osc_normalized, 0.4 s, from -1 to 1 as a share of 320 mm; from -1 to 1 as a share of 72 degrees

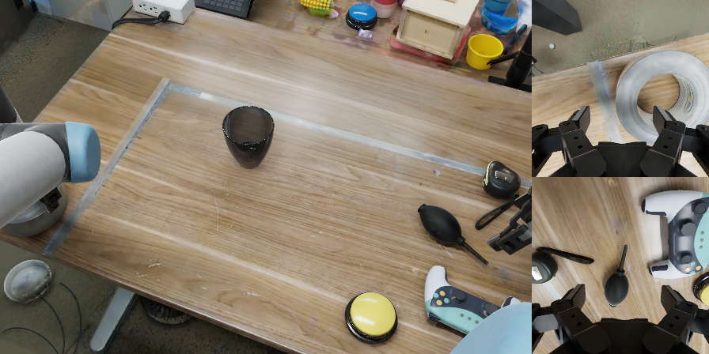R 565 -222 146, 11 24 -97, -95 32 -3, 85. L 378 538 90, 0 0 -100, 25 97 0, 70. Camera 34 -19 870, 54 20 -81, 35 -94 0

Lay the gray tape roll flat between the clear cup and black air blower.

[0.000, 0.000, 0.000, 0.000, 0.000, 0.000, -0.99, 0.000, 0.015, -0.154, 0.000, 0.000, 0.000, -0.64]
